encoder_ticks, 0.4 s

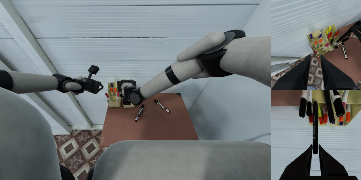R joints -80 -4 -112 -83 -62 37 -62, 547 105 230, 87 -3 -49, 3 100 -1, 18. L joints -72 66 -95 -92 80 4 -5, 519 278 227, 64 -31 -71, -43 -90 0, 29. Torso joints 703. Base. Camera 63 58 665, 70 0 -72, 0 -100 0
1136,2004,769,1103,1347,2466,1346,18,1227,2794,972,998,2957,2094,1991,29,703,0,0,2048

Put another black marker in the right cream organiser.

1147,2001,765,1119,1342,2461,1362,0,1227,2794,972,998,2957,2094,1991,30,703,0,0,2048
